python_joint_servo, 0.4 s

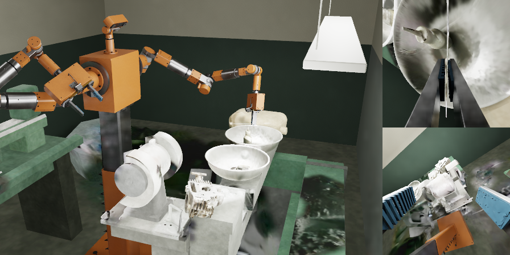R joints 151 24 -66 -136 132 95 83, 182 -465 449, 77 0 -64, -34 -85 -40, 88. L joints -148 -71 123 -59 -56 99 130, 649 384 156, 3 -31 -95, -50 82 -28, 4. Camera 1031 -1678 880, -32 88 -34, 94 34 0
right.servo_j([2.639, 0.421, -1.156, -2.380, 2.302, 1.651, 1.442])
right.gripper.move(0.088)
left.servo_j([-2.588, -1.234, 2.145, -1.031, -0.978, 1.722, 2.267])
left.gripper.move(0.004)

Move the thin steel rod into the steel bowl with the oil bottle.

left.servo_j([-2.487, -1.259, 2.137, -0.936, -0.929, 1.581, 2.367])
left.gripper.move(0.000)
